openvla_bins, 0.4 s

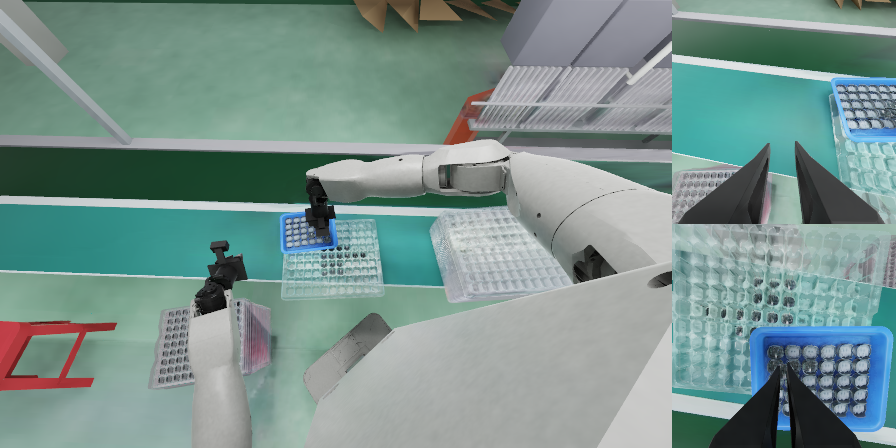R -50 26 878, 6 72 69, -99 13 -5, 8. L -332 112 792, -9 -39 92, 99 -12 5, 29. Base. Head -38 63. Camera 900, -1 -45 -89

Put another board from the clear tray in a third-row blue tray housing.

100 106 140 128 126 123 0 128 128 128 128 128 128 85 128 128 128 128 128
